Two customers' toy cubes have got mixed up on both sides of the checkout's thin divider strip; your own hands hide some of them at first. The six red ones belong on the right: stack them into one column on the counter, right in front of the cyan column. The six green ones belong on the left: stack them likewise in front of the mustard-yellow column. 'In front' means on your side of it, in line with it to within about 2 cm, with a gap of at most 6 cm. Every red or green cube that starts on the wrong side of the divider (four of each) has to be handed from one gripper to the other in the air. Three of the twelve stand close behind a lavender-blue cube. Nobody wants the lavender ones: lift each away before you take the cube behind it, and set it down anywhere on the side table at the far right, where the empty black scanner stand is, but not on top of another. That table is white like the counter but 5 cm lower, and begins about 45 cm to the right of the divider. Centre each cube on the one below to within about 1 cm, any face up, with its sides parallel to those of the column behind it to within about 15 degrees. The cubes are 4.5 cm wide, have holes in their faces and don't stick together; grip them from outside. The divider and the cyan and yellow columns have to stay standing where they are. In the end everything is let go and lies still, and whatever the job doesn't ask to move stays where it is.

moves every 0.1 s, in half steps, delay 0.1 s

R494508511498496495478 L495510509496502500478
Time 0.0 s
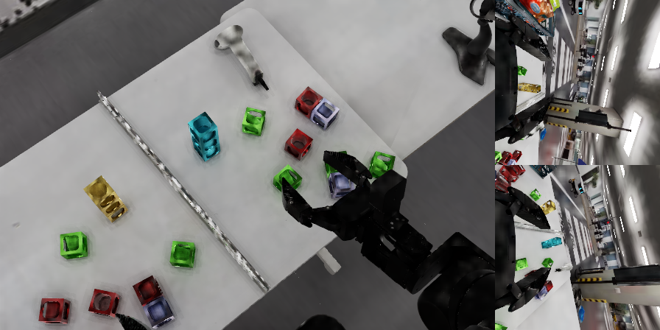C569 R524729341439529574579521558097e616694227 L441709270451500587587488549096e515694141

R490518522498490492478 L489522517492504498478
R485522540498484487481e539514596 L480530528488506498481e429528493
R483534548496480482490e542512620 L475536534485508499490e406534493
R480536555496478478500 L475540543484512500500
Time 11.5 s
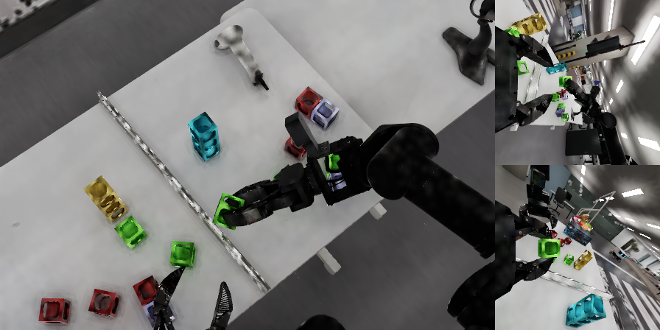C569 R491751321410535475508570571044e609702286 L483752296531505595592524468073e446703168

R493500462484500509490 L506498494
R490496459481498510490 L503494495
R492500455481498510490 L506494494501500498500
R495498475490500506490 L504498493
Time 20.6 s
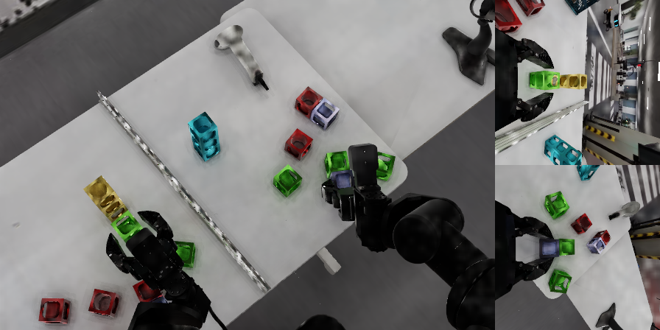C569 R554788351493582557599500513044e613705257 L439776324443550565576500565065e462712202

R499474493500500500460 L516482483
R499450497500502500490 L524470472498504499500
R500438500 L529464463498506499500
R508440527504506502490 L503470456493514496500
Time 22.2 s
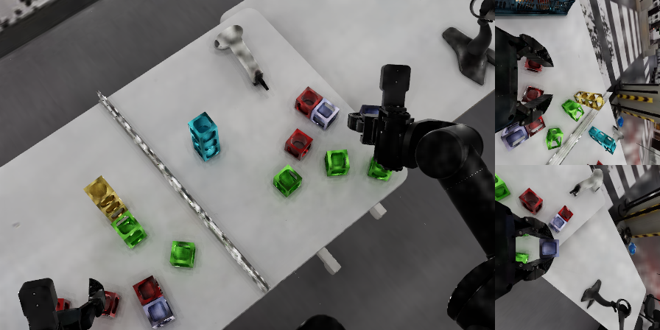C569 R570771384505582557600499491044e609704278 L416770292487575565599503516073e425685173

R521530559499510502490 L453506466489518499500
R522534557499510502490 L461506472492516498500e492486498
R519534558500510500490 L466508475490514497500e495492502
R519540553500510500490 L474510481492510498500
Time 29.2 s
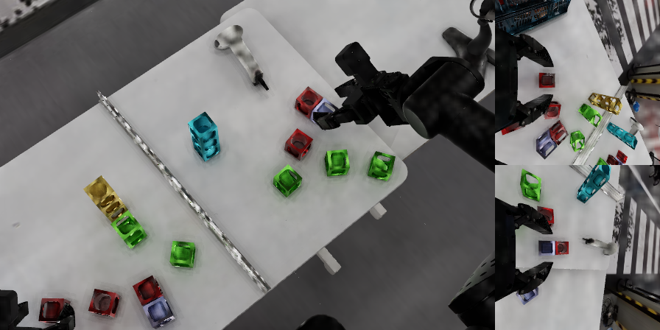C569 R546776394457582538566500575074e613684306 L404776283502582557600500497073e422681175

hold
R500514500
R501526498
R502546496
R501556498
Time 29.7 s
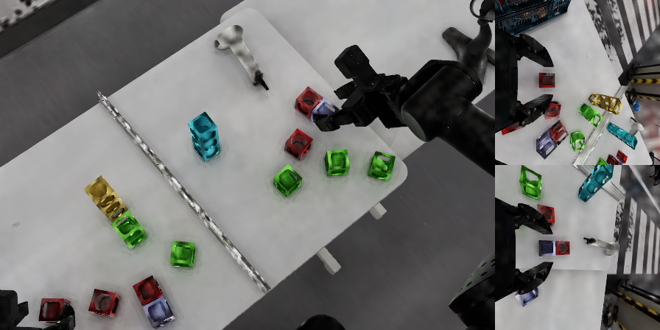C569 R546779394457582538565500576074e612686305 L404776283502582557600500497073e422681175

R501550498497502501483
R501536498499502502483
R501518503500500500460
R500512500500500500460
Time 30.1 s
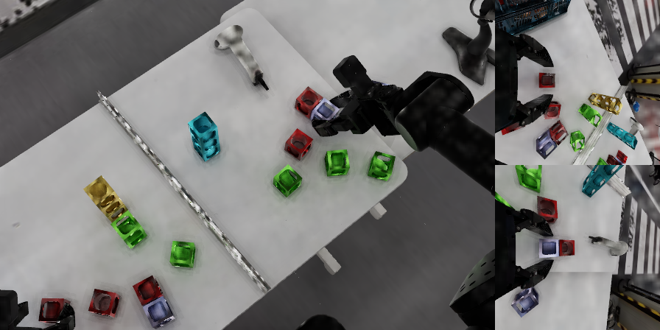C569 R546788393457582537566500575054e608689305 L404776283502582557600500497073e422681175

R499502502500500500460
R501502498500500500460
R504488497500500500460
R505474496498500499460
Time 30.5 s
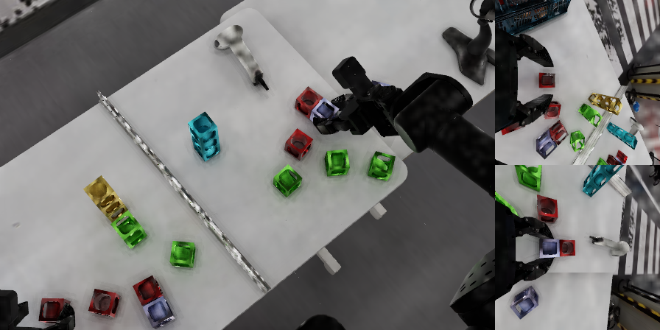C569 R546788393456582538566501575044e608689305 L404776283502582557600500497073e422681175

R510454498501506498490
R511440501503512499490
R536458497500518500490
R559478500500522500490
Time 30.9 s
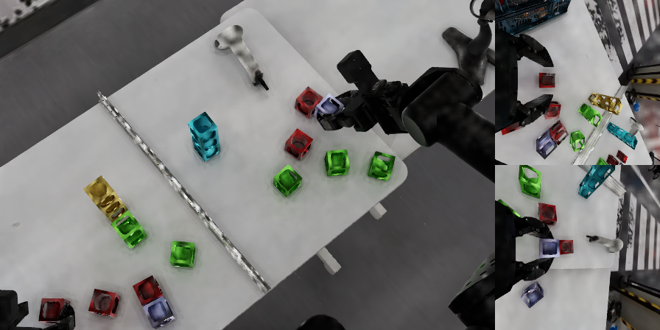C569 R549778393459582541572501570044e615686303 L404776283502582557600500497073e422681175

R576500498501524498490
R573506499501524498490
R572510500500526500490
R570510501500526500490
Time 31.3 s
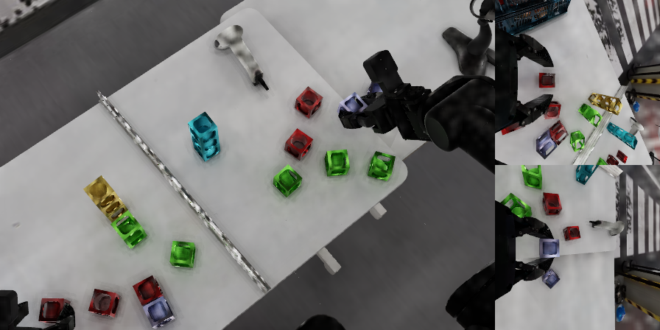C569 R563779393467582547581500558044e620685298 L404776283502582557600500497073e422681175

R571512504500526500490
R571514507500526500490
R574516510500526500490
R573516512500526500490
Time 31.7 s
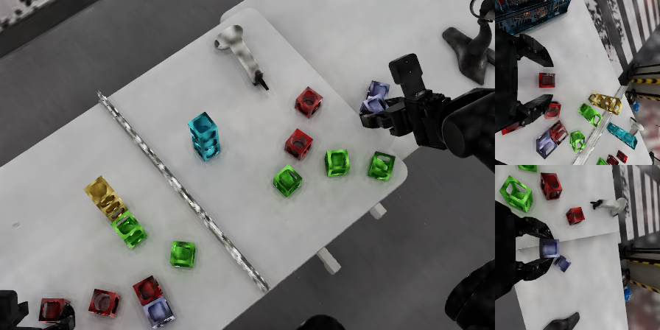C569 R576782393476582552590500543044e622687293 L404776283502582557600500497073e422681175

R572516518500528500490e490520485
R570518522500528500490e484522491
R566516529500528500490
R563514534502526501490
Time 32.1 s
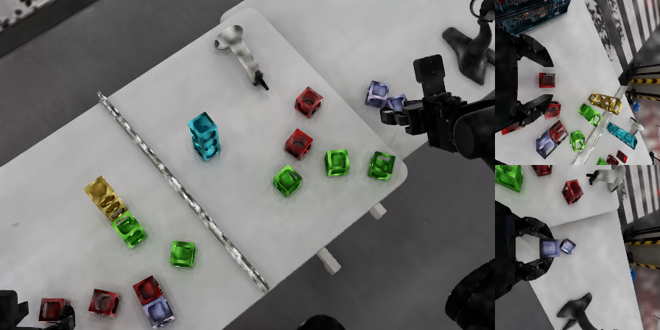C569 R590786397486582555597500525044e620690291 L404776283502582557600500497073e422681175

R538508523502516501490
R533508518500514500490
R533508522500516500490
R536510522500516500490
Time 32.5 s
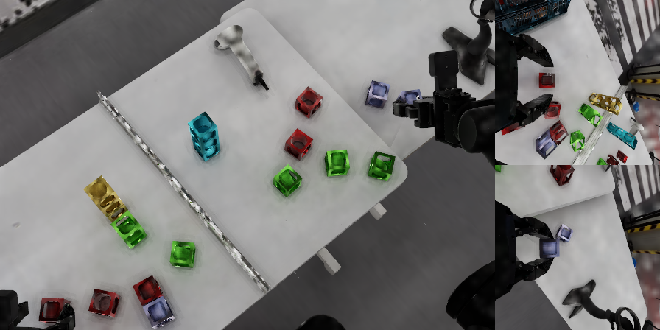C569 R598788401492582557599500513044e617691293 L404776283502582557600500497073e422681175

R524508515500510500490
R518512509500508500490
R512514507500508500490
R512516504500506500490
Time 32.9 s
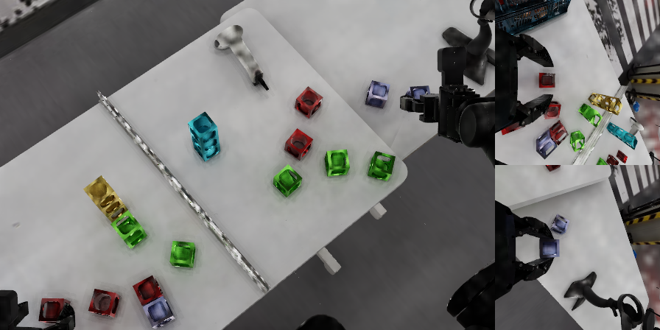C569 R603789404497582557600500506044e615692295 L404776283502582557600500497073e422681175

R511512506500504500490
R509512505500504500490
R508512506500506500490
R507514504
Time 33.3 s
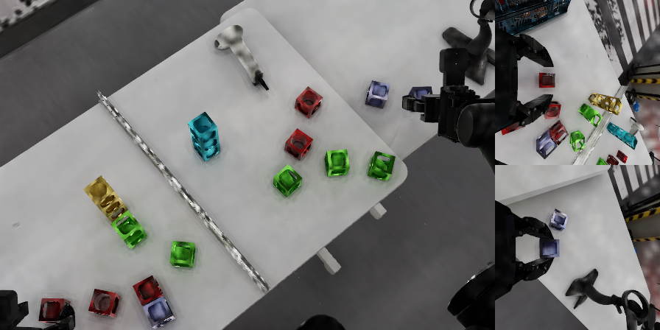C569 R606792405499582558600500502044e612693297 L404776283502582557600500497073e422681175

R505508503
R502504501
hold
hold
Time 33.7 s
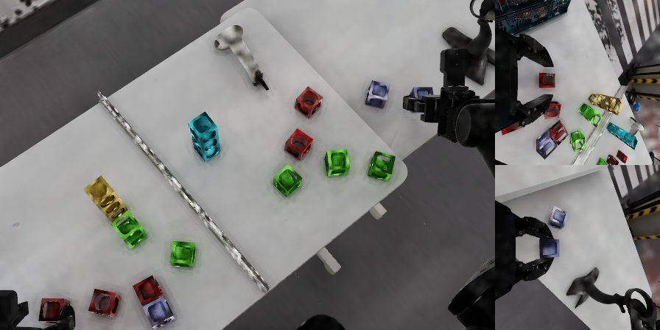C569 R606793406499582557600500501044e611693298 L404776283502582557600500497073e422681175

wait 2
R501516503498502499490
R499532506
R498534504
R499526502
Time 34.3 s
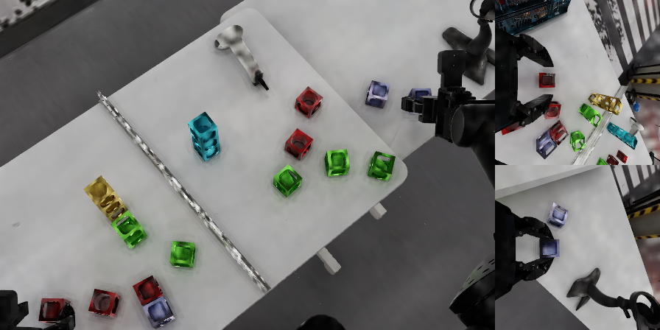C569 R606797407500582557600500500044e607694300 L404776283502582557600500497073e422681175

R502516501
R500510500
R500506500497500501525
R500502500497500501525
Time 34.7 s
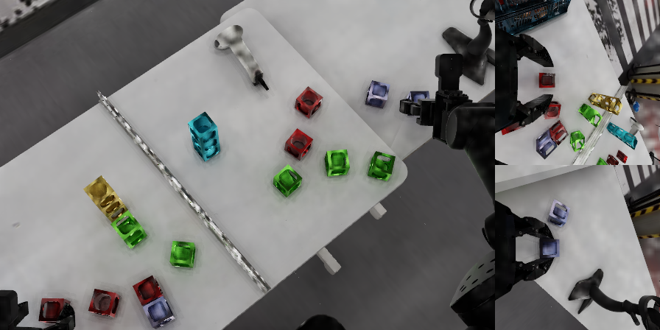C569 R606800407500582557600500500045e604694302 L404776283502582557600500497073e422681175

R500500500500500500522
R503500499500500500511
R503488495
R501474489
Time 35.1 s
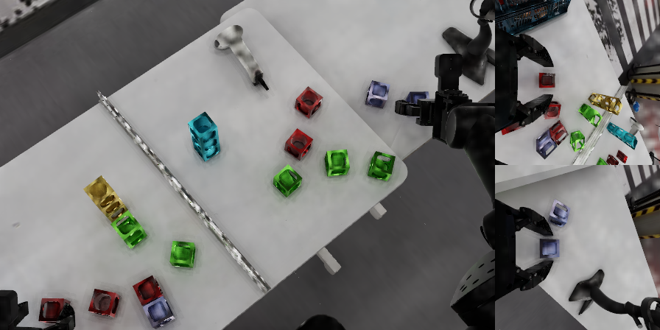C569 R606800406499583556600501500067e606694301 L404776283502582557600500497073e422681175

R503456481
R500448475
R479450480504488500500
R458456489506480501500
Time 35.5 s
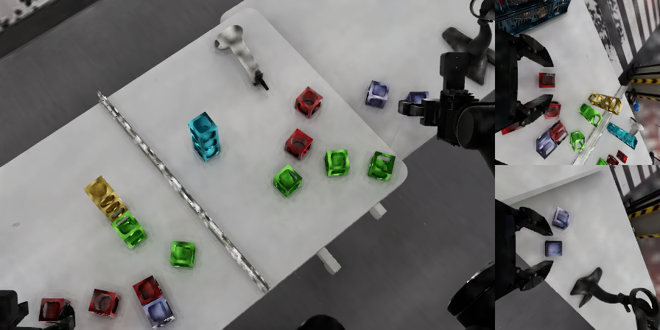C569 R605792403499583556600500501068e613693295 L404776283502582557600500497073e422681175

R443466492505478503507
R438472496504476502507
R436476497504476502506
R434478496504478500500
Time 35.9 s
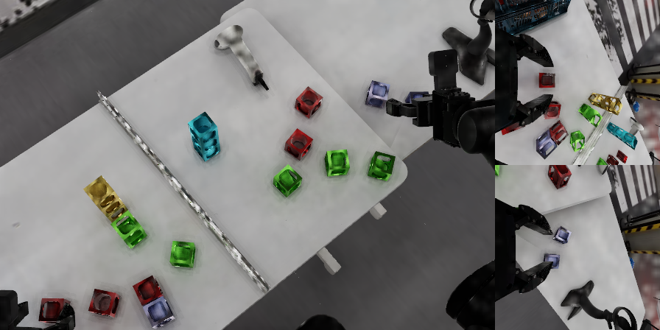C569 R594785402489581558599502516073e618691292 L404776283502582557600500497073e422681175

R434482496504478502500
R433482498505476503500
R433482503506478501500
R429482501505478503500
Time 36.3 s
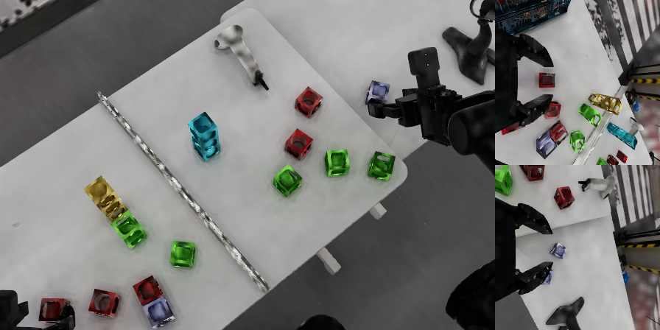C569 R582782401479579558595502532074e619690293 L404776283502582557600500497073e422681175

R429480501505476503500
R433480503505478503500
R430482503504478502500
R430482503504478502500
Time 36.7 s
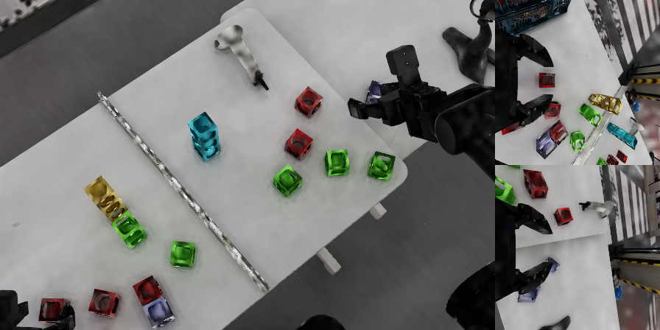C569 R568779401469576556589502546074e618690295 L404776283502582557600500497073e422681175

R430480503505478503500
R431482502505476503500
R431484502506476501500
R436484504506480501500
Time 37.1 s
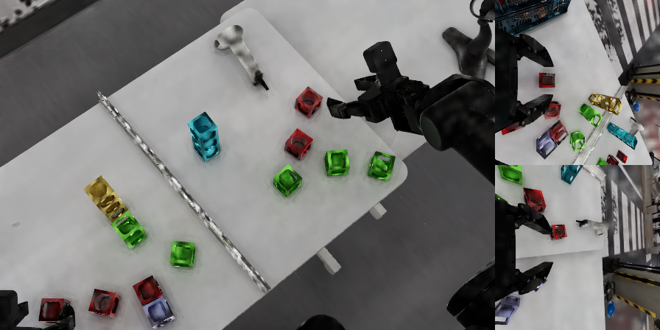C569 R554775401458574553580502560074e615689299 L404776283502582557600500497073e422681175

R461492502502488501500
R468494501502490501500
R468494501502488501500
R465494502502488501500
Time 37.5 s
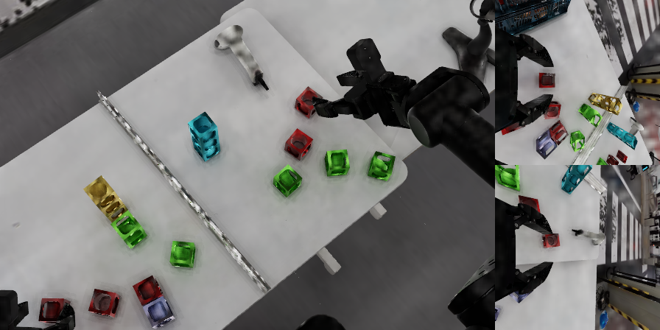C569 R545773401453573550573501568074e613689301 L404776283502582557600500497073e422681175

R473494504502492501500
R479502500502494501500
R485510499502494501500
R488514498500494500500
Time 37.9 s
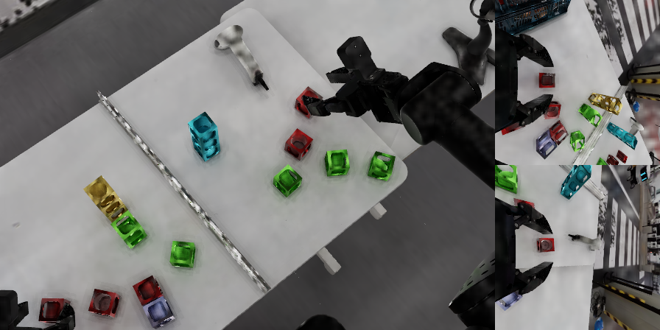C569 R540773402449571548569500573074e610689303 L404776283502582557600500497073e422681175

R489512499500496500500
R487510500502496501500
R488512498502494501500
R492510498
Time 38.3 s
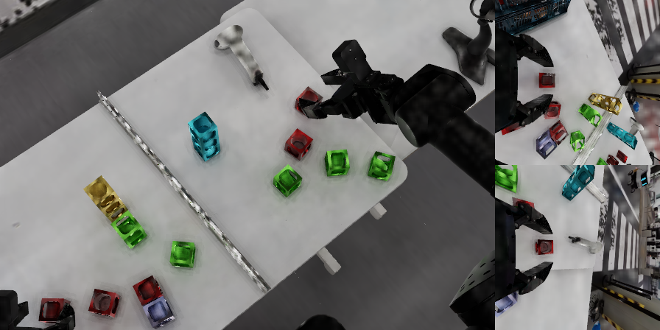C569 R538775402447571547566500575074e608690304 L404776283502582557600500497073e422681175

R497504501
hold
hold
hold
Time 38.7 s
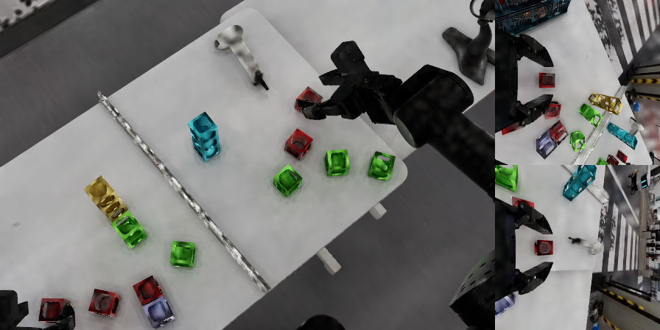C569 R537776402447571547566500575074e607691304 L404776283502582557600500497073e422681175

hold
R499514497
R499528497
R500548496
R501556498
R501548498497502501483
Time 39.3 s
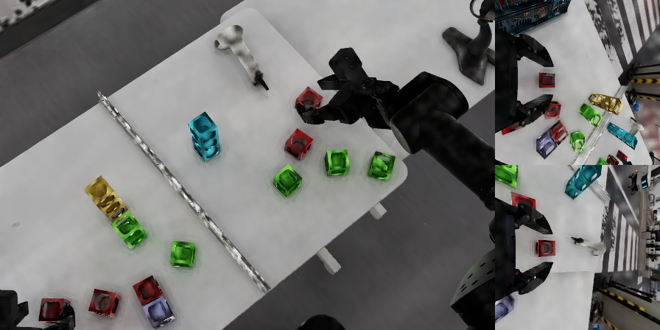C569 R537782402447571547565500576074e604693304 L404776283502582557600500497073e422681175

R502534501497502501483
R501516503500500500460
R502510501500500500460
R500504500500500500460
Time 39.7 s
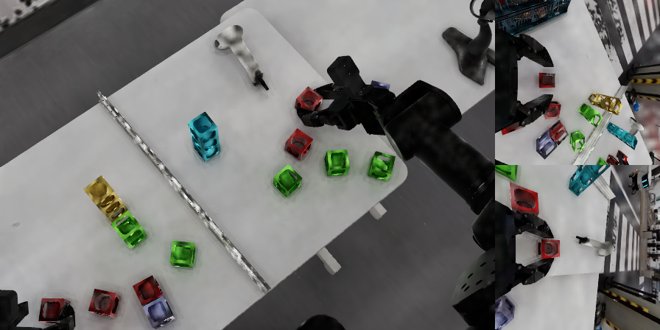C569 R537788401446571546566501575049e599695304 L404776283502582557600500497073e422681175

R500502500500500500460
R501488498500500500460
R502474496500500500460
R503452499
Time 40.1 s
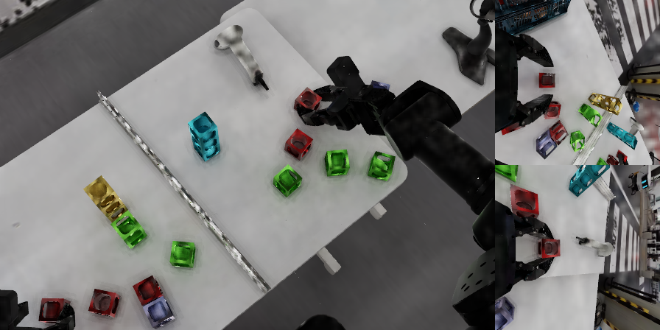C569 R537787401446571546566501576044e600695304 L404776283502582557600500497073e422681175

R502440501501504498490
R482444486
R464452469502504501490
R453466457501506503490
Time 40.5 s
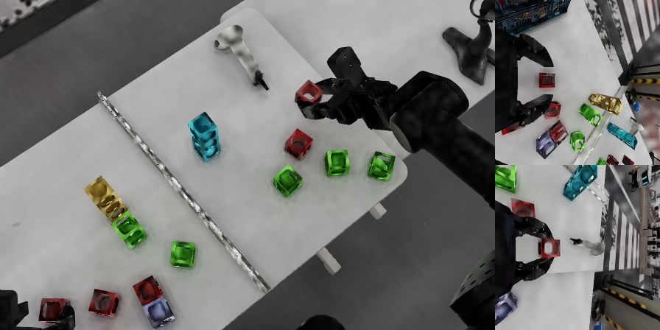C569 R535777399448571548568500574044e607692303 L404776283502582557600500497073e422681175

R451472456
R448476454500504500490
R448478454500506500490
R446482453499506502490
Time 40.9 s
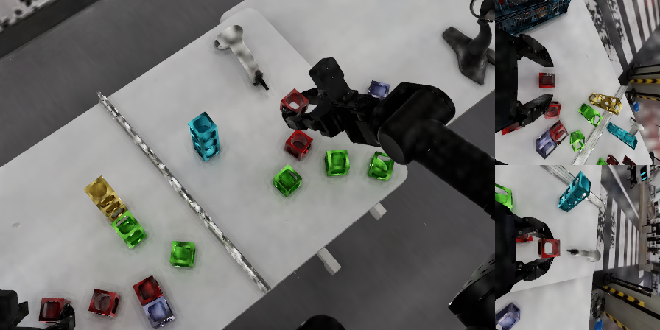C569 R526772391451571550571500570044e609694299 L404776283502582557600500497073e422681175

R446486453
R448490454500504500490
R446494453502506501490e473534470
R444502447499506502490e470536468
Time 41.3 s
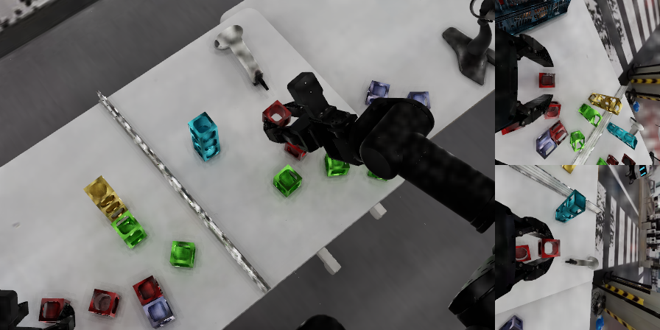C569 R516770382453571552574500567044e606698295 L404776283502582557600500497073e422681175

R447504451
R449506455500504500490
R446508453500506500490
R446514453499506502490
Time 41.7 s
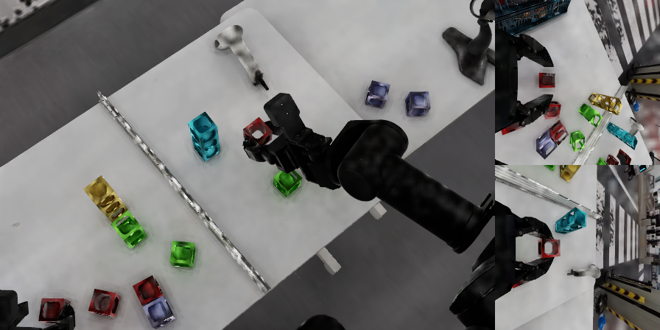C569 R504772371455571554577500564044e599705289 L404776283502582557600500497073e422681175

R447514456501504503490
R469508472
R475510475500502500490
R476510481501506498490
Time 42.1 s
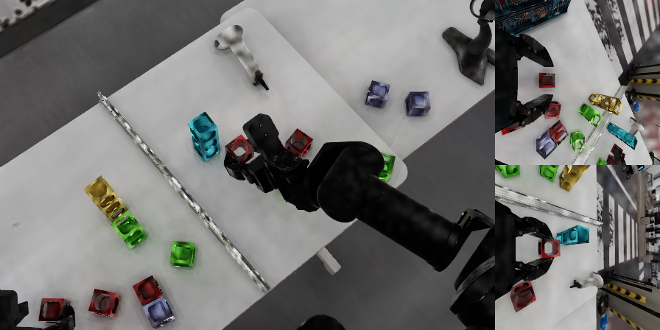C569 R497774365456571555578501562044e594708285 L404776283502582557600500497073e422681175

R468514471
R482508483
R490510490
R492514494500502500490
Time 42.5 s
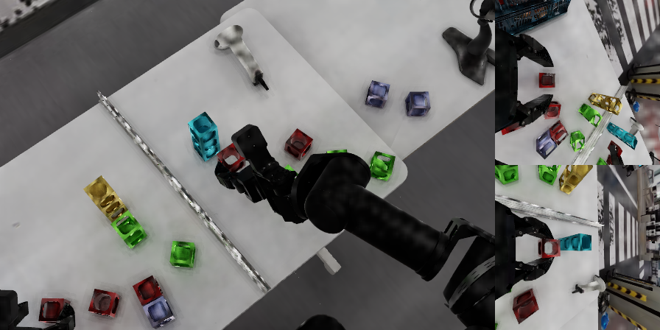C569 R492776361457571556579500561044e590710283 L404776283502582557600500497073e422681175

R491514491
R494512494
R493510496500502500490
R494512494
